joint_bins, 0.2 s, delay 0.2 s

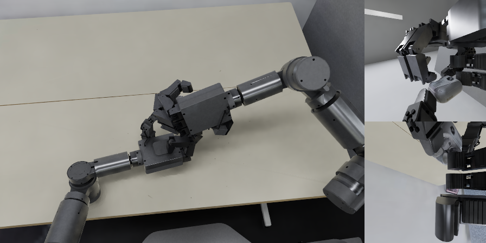R joints -54 99 -127 82 80 -68 48, 486 4 222, 83 26 -49, 11 -94 -32, 17, tips -60 -77 128, -61 -98 122, -37 -114 121, -6 -90 65. L joints -102 -93 -80 59 -92 -69 90, 467 16 186, 56 -7 82, -25 -97 8, 44, tips -57 84 127, -68 144 127, -38 150 126, -11 105 32. Camera 58 47 887, 48 -6 -88, -12 -99 0

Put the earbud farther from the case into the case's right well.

129 128 128 131 128 128 131 63 128 129 129 127 126 130 127 126 130 128 128 128 128 128 128 128 128 128 128 84 128 128 128 128 128 128 128 128 128 128 128 128
